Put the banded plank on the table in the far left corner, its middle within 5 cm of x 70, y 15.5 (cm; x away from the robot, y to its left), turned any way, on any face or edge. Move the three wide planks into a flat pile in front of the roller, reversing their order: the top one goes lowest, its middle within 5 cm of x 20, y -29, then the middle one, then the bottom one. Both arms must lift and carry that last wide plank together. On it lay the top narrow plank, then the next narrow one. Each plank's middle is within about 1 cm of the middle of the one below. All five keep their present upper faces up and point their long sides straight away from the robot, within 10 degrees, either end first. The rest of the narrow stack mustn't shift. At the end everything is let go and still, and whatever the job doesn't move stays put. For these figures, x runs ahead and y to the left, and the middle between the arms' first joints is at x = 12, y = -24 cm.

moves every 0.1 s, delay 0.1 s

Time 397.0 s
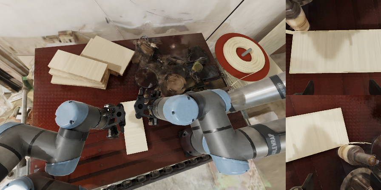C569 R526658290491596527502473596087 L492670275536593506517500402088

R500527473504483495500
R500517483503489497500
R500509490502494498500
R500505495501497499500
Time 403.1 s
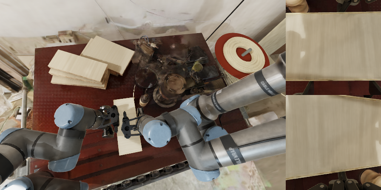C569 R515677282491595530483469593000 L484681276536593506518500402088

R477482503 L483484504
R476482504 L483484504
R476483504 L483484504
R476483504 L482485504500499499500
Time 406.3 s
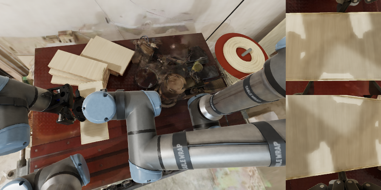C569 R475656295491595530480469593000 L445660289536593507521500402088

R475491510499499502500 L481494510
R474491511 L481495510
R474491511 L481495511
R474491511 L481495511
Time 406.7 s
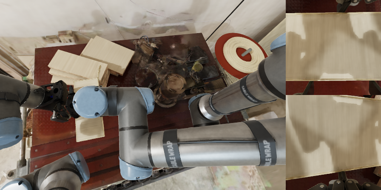C569 R470655297490595529479469593000 L440659291536593507521500402088

R474491511 L481495511
R475491510500499501500 L481495510
R475492510 L482495510500499499500
R475492511 L482496511
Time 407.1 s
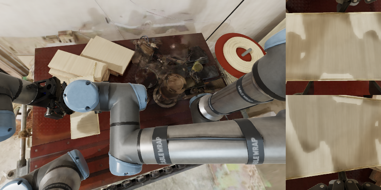C569 R465653300490595529479469593000 L435657294536593508522500402088

R475493511 L482496511
R475493512 L481496512
R474493511 L481496512
R474493512500499502500 L481496512
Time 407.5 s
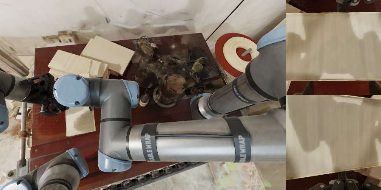C569 R460652303490595530478469593000 L430656296536593508522500403088

R474493511 L481496512
R475493511 L482497512500499499500
R475493511 L482497512
R475494511 L482497512
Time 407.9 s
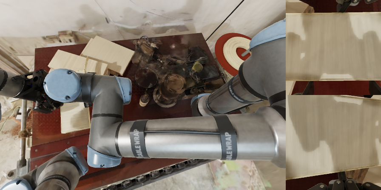C569 R455652306490595530478469592000 L425655299536593508523500403088

R475494512499499502500 L482498512
R475494512 L482498512
R475494512 L482498512
R474494512 L481498512500499500500
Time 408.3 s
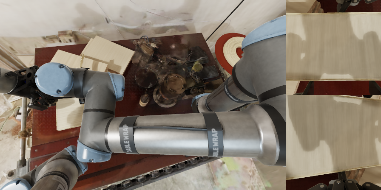C569 R450651309490595529478469592000 L420655302536593508523500403088

R474494512 L481498513
R475495511500499501500 L482498512
R475495511 L482498512
R475495511 L482499513
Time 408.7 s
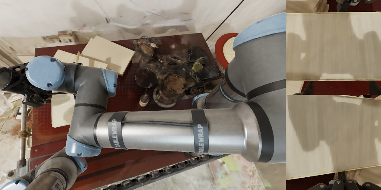C569 R445651312490595529477469592000 L415654305536593508524500403088

R475495512 L482499513
R475495512 L482499513
R475495512 L482499513500499499500
R475496512499499502500 L482499513
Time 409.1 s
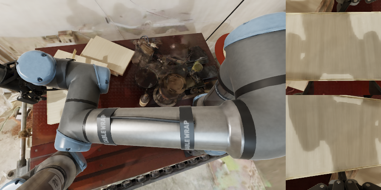C569 R440650315490595529477469592000 L410654308535593508524500403088

R475496512 L482499513
R476496511 L483499513
R476496511 L483500513
R476496511 L483500513
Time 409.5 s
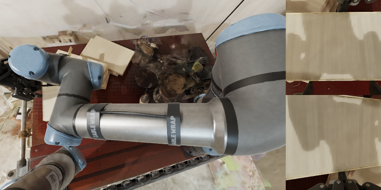C569 R435650318489595529476469592000 L405654311535593509525499403088

R475497512500499501500 L483500514
R475497512 L482500514
R475497512 L482501514501499499500
R475497512 L482501514
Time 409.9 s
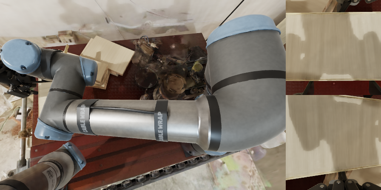C569 R430650321489595529476469592000 L401654314535593509525499403088

R475497512 L482501514
R475497512 L483500514
R475497512499499502500 L483501514
R476498512 L484501514
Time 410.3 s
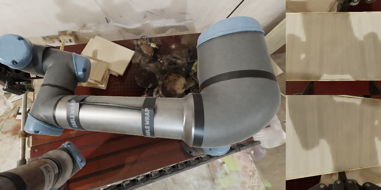C569 R425650325489595529475469592000 L396654317535593509526500403088

R476499512 L484501515
R476499512 L483502515
R475499512 L483502515
R475499512 L483502515
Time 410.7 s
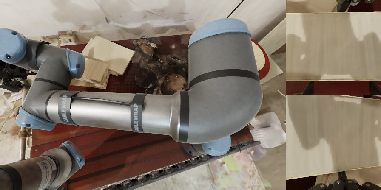C569 R420650328489595529475469592000 L391654320535593510526500403088

R475499512500499501500 L483502514
R475499511 L484502514500499499500
R476499511 L484503514
R476500511 L484503514
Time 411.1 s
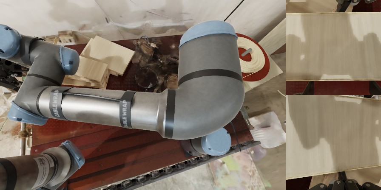C569 R415651331489595529475469592000 L386655323535593510526500403088

R475500511 L484504515
R475500511 L483504515
R475501512 L483504515
R475501512 L483504515
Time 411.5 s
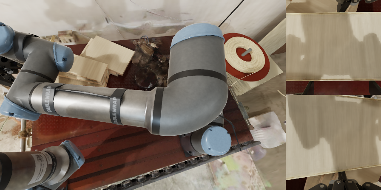C569 R411652335489595529474469592000 L381655327535593510527500404088

R475501511 L483504515
R476501511 L484504515
R476502511 L485505515
R476502511499499502500 L485506515
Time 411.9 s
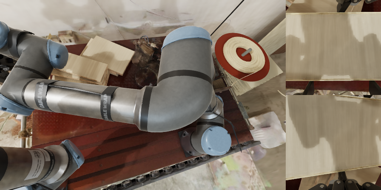C569 R406653338489595529474469591000 L376656330535593510527500404088

R476503511 L485507515
R476504511 L485507515
R476504511 L485508515
R476504511 L485508516
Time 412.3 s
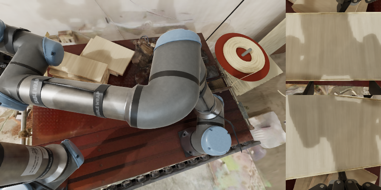C569 R401654341489595529474469591000 L372658333535593510527500404088

R476504511 L485508516
R477503510 L486507515
R477504510 L486508515
R477505510 L487509515
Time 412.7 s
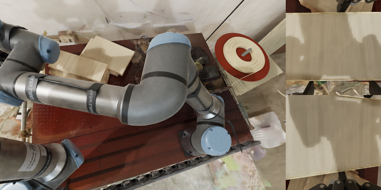C569 R397656345489595529474469591000 L367659337535593510527500404088

R478506510 L487510516
R478507511 L487511516
R478507511 L487511516
R478507510 L487511516
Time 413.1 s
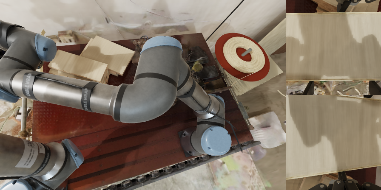C569 R393658348489595529474469591000 L363662340535593510527500404088

R479508510 L488512516
R480509510 L489513516
R480510509 L490514516
R481511509 L490515516
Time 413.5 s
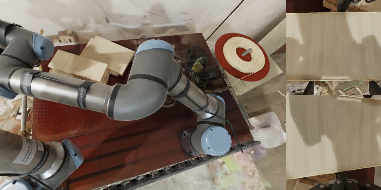C569 R389661352489595529474469591000 L359664344535593510527500404088

R481511509 L491515515
R482512509 L492516515
R483513508 L493517515
R484514508 L494518515500501499500
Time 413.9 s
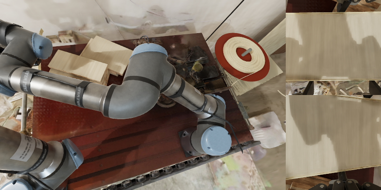C569 R386664355489595529474469591000 L356668347535593510527500404088

R485514508499500501500 L495518515
R487515508 L497519515
R488516507 L498520515
R490517507500501501500 L500521515
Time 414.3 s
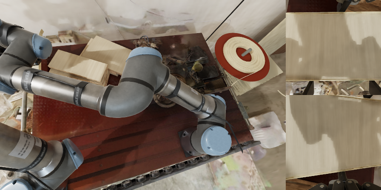C569 R383668358489595529474469592000 L354672350535593510527500404088

R490517507 L500521514500502499500
R492518506 L502521514
R493518506 L503522513
R494519505 L505522513
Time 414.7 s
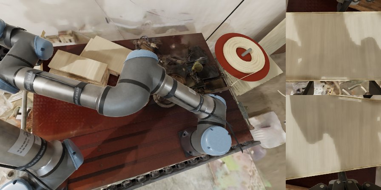C569 R382673361490595529475469592000 L352677353536593509526500403088

R495519505499501502500 L505523513
R495518505 L506522512
R496519505 L507522512
R497519504 L508522511500501499500
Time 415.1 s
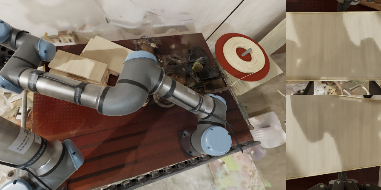C569 R382678363490595529476469592000 L352682355536593509525500403088

R498519504 L509523511
R499519503 L510523510
R498518501 L509521508
R497516499 L508519506
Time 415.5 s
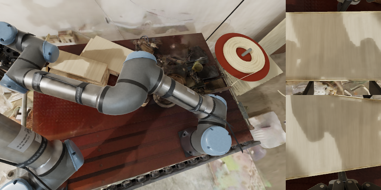C569 R382683365490595529476469592000 L353687357536593508524499403088

R496513498 L507517504
R496511497 L507514503
R495508496 L507511502
R495505496 L507508502
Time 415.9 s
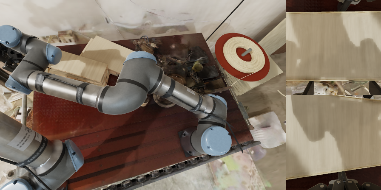C569 R383687365490595529476469592000 L353691358536593508524499403088

R500504499500501501500 L501505501
R505504502 L496503500
R505500503 L495500500
R505495503 L493497499
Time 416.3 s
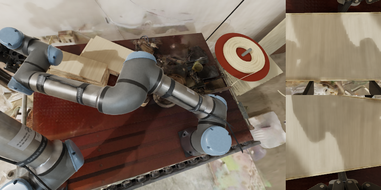C569 R383689365490595529477469592000 L353692358536593508524499403088

R504488503 L493491498
R503482504 L495486499
R501477503 L497481499
R501474502 L498477500
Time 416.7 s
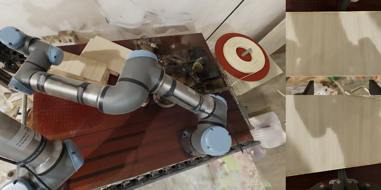C569 R384688365490595529477469592000 L352691358537593508524499403088

R500472502 L498475500
R500471502 L499475500
R500470502 L499474500
R499470502499500502500 L499474500
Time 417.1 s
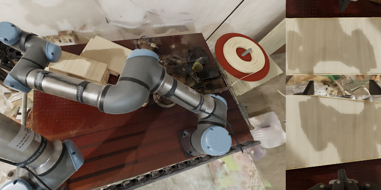C569 R384683365490595529477469592000 L352685358537593508524499403088

R499470502499500503500 L499474500
R499470502499500505500 L499474499
R499471502499500506500 L499474499
R499471502499500506500 L499474499
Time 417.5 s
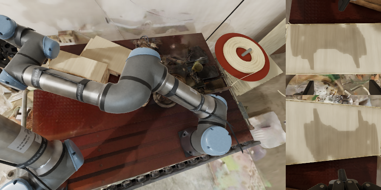C569 R384676365488595529478469593000 L352679358537593508524499403088

R500472502499500506500 L499474500
R500471501499500506500 L500474500
R500477501499500505500 L500480500
R500477501499500505500 L500480500
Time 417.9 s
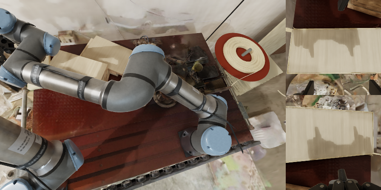C569 R384670366484595528479469593000 L351673358537593508524499403088

R499477502499501505500 L500480500
R499475502499501506500 L500478500
R499473502498501506500 L500477500
R499472501498500507500 L500475500
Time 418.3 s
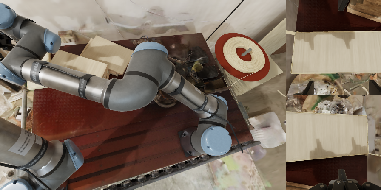C569 R384666366480594527480469593000 L351669358537593508524499403088

R500471501498500507500 L500475500
R500471501499500507500 L500474500
R500477501499500505500 L500480500
R500483502499500503500 L500486500
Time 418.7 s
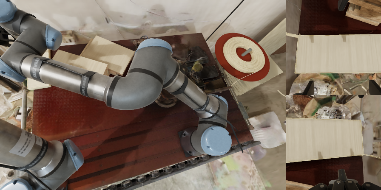C569 R384660365476594525482470594000 L351663358537593508524499403088

R500489502 L500492500
R500493502 L500496500
R500494502 L500498500
R500495501
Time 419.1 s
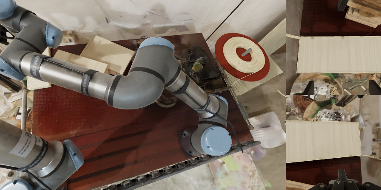C569 R384657366474593525482470594000 L351660358537593508524499403088

R500496501
R500497501
R500498501
hold
